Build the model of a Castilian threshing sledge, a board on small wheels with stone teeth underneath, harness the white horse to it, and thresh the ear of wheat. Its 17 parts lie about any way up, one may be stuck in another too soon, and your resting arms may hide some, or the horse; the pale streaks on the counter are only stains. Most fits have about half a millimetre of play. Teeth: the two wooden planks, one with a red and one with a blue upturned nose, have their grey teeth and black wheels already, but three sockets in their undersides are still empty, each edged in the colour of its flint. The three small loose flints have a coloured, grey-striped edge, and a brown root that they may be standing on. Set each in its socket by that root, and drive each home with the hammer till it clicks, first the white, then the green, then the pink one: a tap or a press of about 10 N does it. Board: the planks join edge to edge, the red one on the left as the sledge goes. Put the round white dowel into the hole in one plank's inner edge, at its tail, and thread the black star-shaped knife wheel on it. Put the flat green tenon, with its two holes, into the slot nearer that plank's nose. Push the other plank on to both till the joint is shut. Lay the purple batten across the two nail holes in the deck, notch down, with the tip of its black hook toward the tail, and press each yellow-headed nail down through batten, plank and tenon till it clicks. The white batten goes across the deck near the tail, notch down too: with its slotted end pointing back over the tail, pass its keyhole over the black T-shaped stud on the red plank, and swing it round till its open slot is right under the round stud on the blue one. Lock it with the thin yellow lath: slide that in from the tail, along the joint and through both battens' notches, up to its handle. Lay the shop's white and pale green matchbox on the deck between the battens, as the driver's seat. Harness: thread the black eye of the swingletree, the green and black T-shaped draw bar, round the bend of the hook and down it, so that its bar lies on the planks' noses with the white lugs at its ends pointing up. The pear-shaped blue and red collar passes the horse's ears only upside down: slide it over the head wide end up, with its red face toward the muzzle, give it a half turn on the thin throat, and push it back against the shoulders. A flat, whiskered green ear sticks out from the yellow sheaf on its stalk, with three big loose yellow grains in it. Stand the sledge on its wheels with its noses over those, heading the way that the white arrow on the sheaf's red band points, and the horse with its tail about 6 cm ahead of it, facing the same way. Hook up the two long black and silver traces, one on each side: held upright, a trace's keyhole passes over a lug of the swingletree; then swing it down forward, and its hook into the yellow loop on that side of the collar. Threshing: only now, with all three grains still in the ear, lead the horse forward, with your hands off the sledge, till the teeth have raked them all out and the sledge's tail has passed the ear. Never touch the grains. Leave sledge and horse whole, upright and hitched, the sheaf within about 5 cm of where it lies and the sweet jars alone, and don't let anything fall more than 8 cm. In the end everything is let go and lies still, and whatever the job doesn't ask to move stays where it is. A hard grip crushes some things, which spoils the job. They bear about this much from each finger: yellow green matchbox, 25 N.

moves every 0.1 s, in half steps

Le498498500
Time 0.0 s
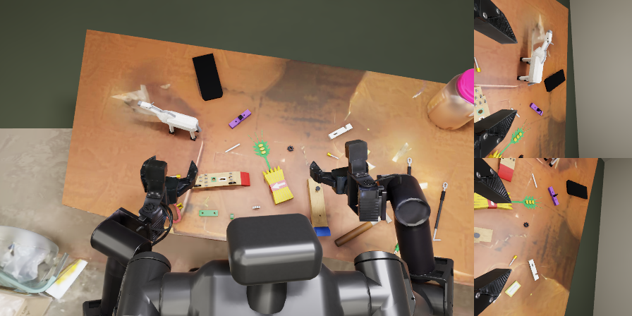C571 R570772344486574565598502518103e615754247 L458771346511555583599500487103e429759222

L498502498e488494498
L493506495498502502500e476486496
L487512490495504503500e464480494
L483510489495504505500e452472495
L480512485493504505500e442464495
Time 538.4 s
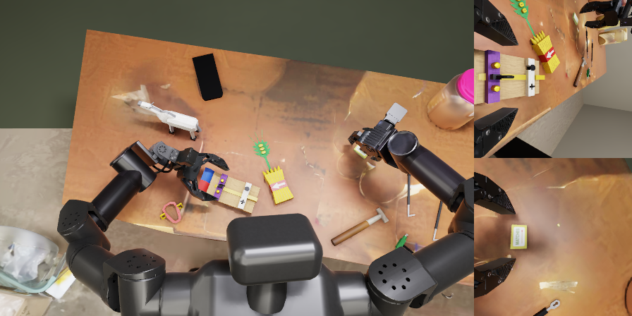C571 R613819368514597519576502436075e633714287 L496809332581550471466500406099e411743281

R502512500500500498500
R501514504501498496500
R500516502
R500514502
R502512502500500498500
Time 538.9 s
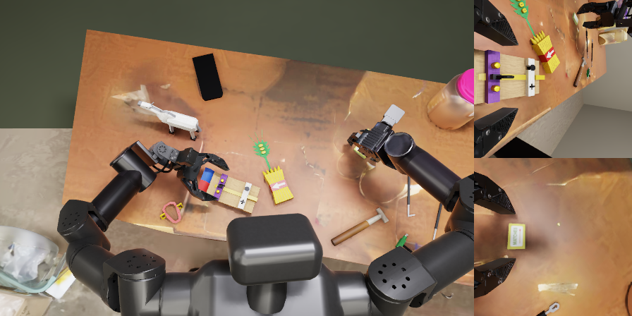C571 R614822369516597519577500436075e632715288 L496809332581550471466500406099e411743281

R502512502
R502510502502498498500
R502508502
R500504500
hold
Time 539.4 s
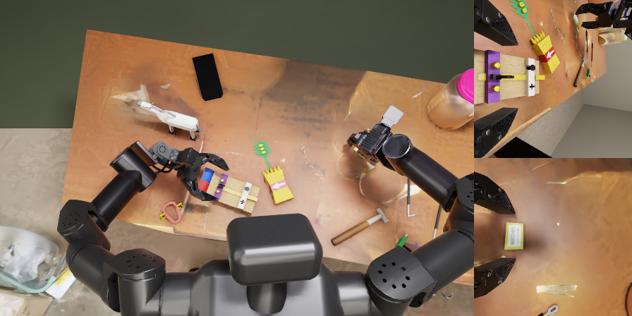C571 R614824369516597520578500437075e631716288 L496809332581550471466500406099e411743281

R500504502
R500506502
R500508500
R500508500
R500508500
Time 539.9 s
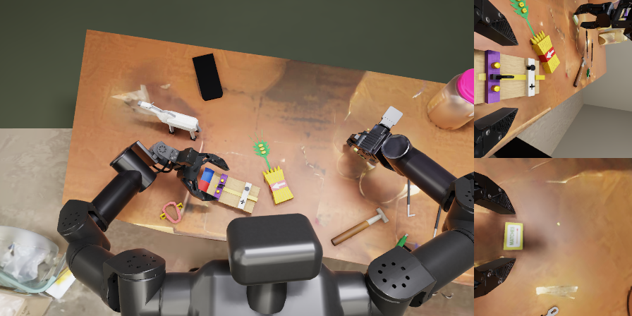C571 R614825369516597521578500437075e631716288 L496809332581550471466500406099e411743281

R500506500
R500506502
R500508502
R500508502
R502508500
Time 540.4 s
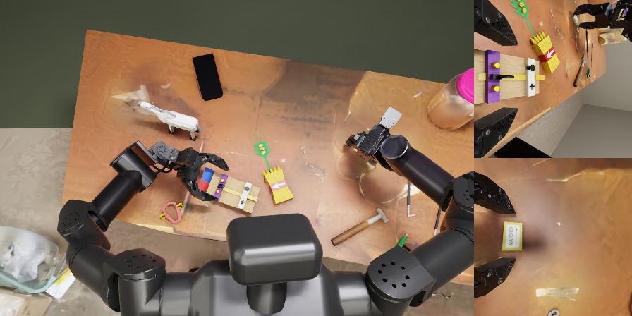C571 R614827369516597521578500437075e630717289 L496809332581550471466500406099e411743281

R502508500
R500506500
R498502500498500500495
R500500502500500500495
R500500502500500500492
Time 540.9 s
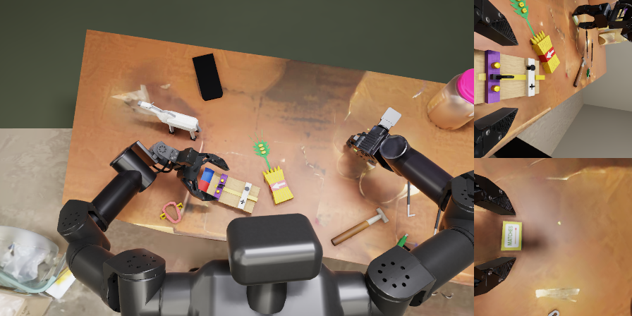C571 R615828369516597520578500437072e630718289 L496809332581550471466500406099e411743281

R500500502500500500492
R500500500500500500492
R498500500500500500492
R500500502500500500492
R500500500500500500492
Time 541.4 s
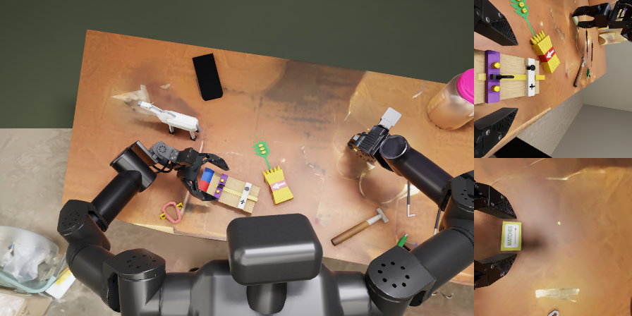C571 R615828370516597520578500437059e630718289 L496809332581550471466500406099e411743281

R500500500500500500492
R500500500500500500492
R500500500500500500492
R498500500500500500492
R498500500500500500492
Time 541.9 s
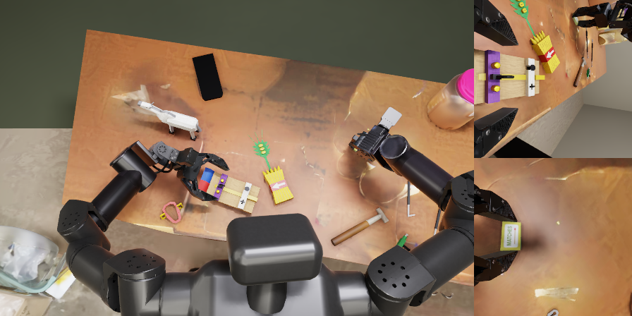C571 R615827370517596520577500437051e630718289 L496809332581550471466500406099e411743281

R498502500500500500492
R498502498500500500492
R496504497500500500492
R496504497498500502492
R497504495498498502492
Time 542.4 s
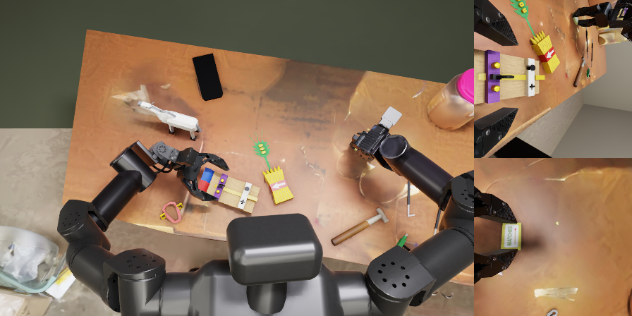C571 R615827370517596521577500436044e630717289 L496809332581550471466500406099e411743281

R497504495498498500495
R497504495500500500506
R499504496
R499504496
R499504496
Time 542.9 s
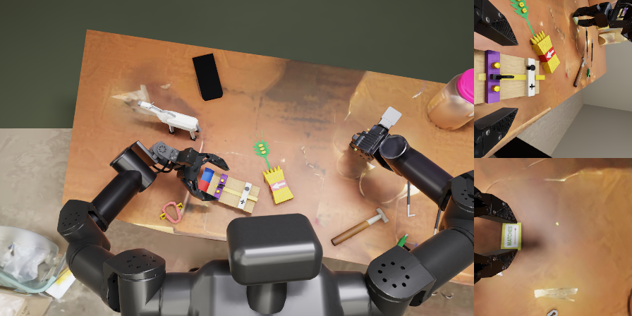C571 R615827370517596521577500436044e630717289 L496809332581550471466500406099e411743281

R499504496
R499504496
R499504496
R499504496
R499504496
R499472496
R500440498
R503416509
R500412512
R498446510
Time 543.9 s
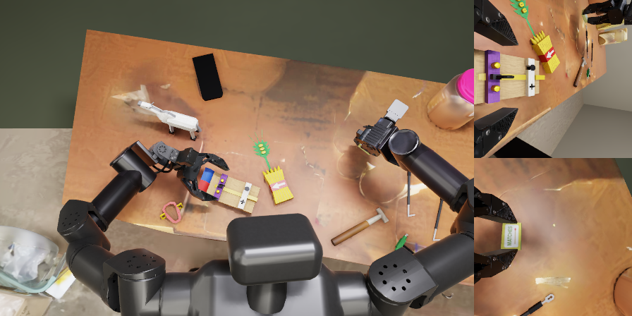C571 R615814369517597520577499437044e634712286 L496809332581550471466500406099e411743281

R499480508
hold
hold
L466486499e484492487
L390454493498498498500e451470464
L330428488500498500500e425448446
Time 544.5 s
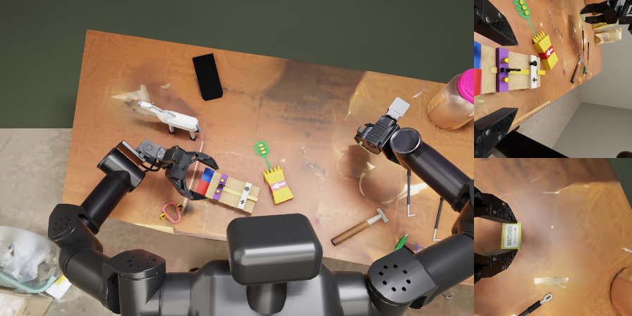C571 R615812370517596521577500437044e634711286 L488804331582549470465500406099e407741278

L348442486e437450452
L428472493e469476475
L485496492
L503502494
hold
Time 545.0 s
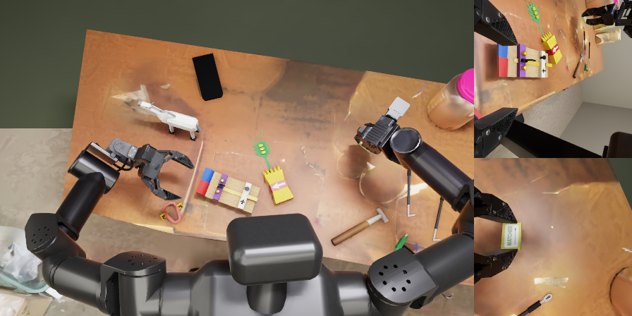C571 R615812370517596521577500437044e634711286 L469797329581550471466500406099e399734273

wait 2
R490494496500496500500
R481490493500490500500
R475488492502488500500
R477486492502488498500
R475486492500488500500
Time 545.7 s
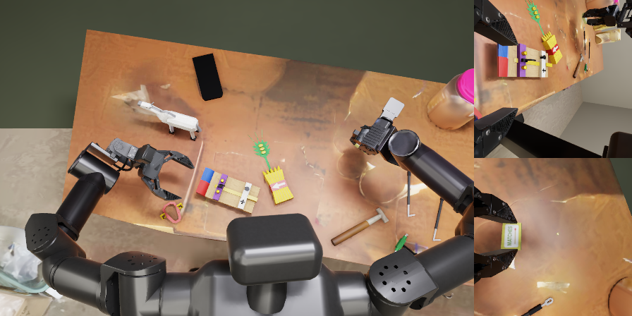C571 R609809368515596522583500443044e635710285 L469797329581550471466500406099e399734272

R475488492500488500500
R486492496500494500500
R484494496500492500500
R479492495500490500500
R475490492500488500500
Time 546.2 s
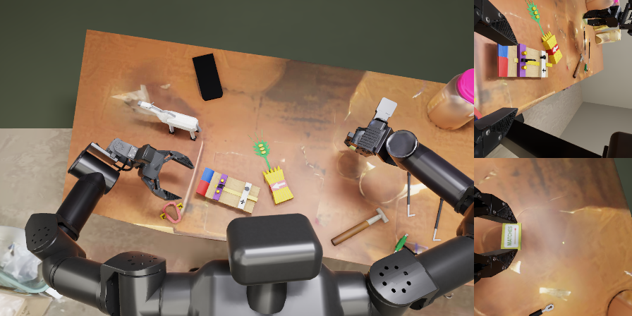C571 R604807366513597523587500451044e635709284 L469797329581550471466500406099e399734272

R475490492500488498500
R475490492502488498500
R475492492502488500500
R477494492500488500500
R477492492500488500500
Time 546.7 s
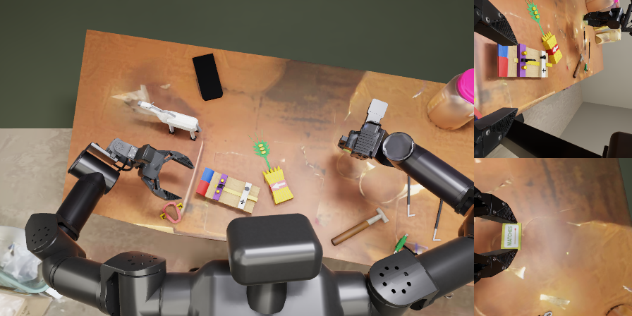C571 R598805364511596524591500459044e636708284 L469797329581550471466500406099e399734272

R473492492500488500500
R473492492500488500500
R473492492500488500500
R475494494500488500500
R477494494500488500500
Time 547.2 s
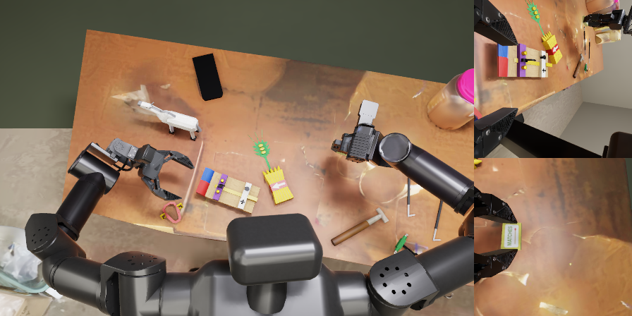C571 R592803361508597525595500470044e636708284 L469797329581550471466500406099e399734272

R473494494502488500500
R469494493502486500500
R469496491500486500500
R469494491500486500500
R473496494500488500500
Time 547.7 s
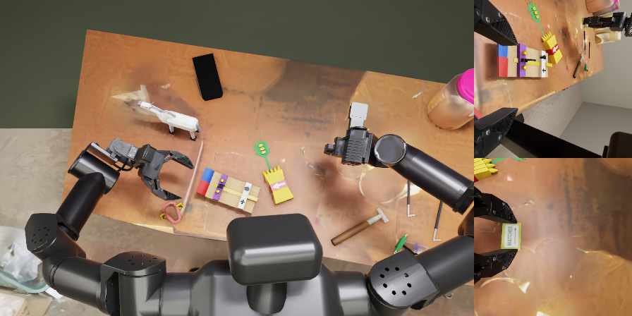C571 R585801359505596526598500481044e635708285 L469797329581550471466500406099e399734272

R473496494500490500500
R471496493502488500500
R469496491502486500500
R469496489500486500500
R469496491500486500500
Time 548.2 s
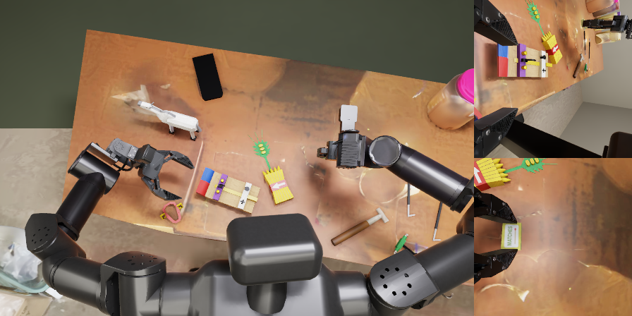C571 R578800357502596526600500491044e635708286 L469797329581550471466500406099e399734272

R473496494500488500500
R473496494500488500500
R471498493500488500500
R469498493502488500500
R469498491502486500500
